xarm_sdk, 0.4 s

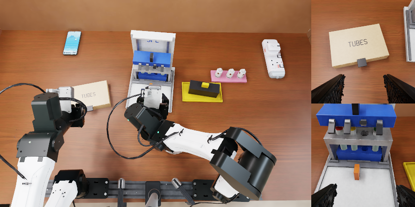R 320 -7 151, 91 -4 -41, -5 -100 -1, 59. L 249 259 202, 71 1 -70, 2 -100 1, 41. Camera -44 -21 886, 41 1 -91, 1 -100 0
right.set_servo_cartesian([319.9, -6.8, 151.1, -178.6, -65.9, -4.0])
right.set_gripper_position(571)
left.set_servo_cartesian([249.2, 258.7, 201.7, 179.5, -45.3, 1.7])
left.set_gripper_position(392)

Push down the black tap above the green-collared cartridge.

right.set_servo_cartesian([316.4, -12.4, 150.6, -180.3, -67.9, -4.4])
right.set_gripper_position(577)
left.set_servo_cartesian([249.1, 258.7, 201.6, 179.5, -45.3, 1.7])
left.set_gripper_position(382)
